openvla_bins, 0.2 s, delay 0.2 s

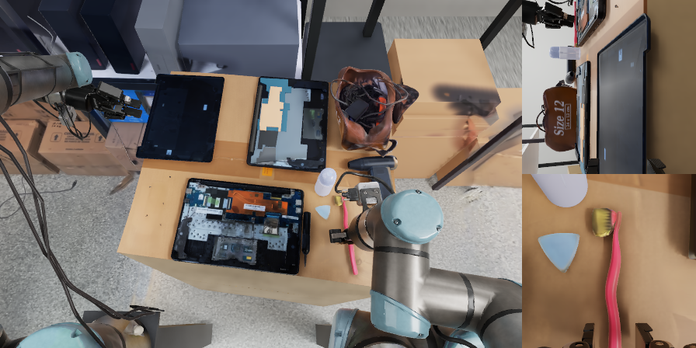R 207 148 737, 0 30 95, 100 -6 2, 36. L -338 -178 880, 96 19 21, -27 38 89, 40. Camera 762, -1 -41 -91

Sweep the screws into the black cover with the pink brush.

128 128 128 128 128 128 103 144 130 128 128 131 126 116
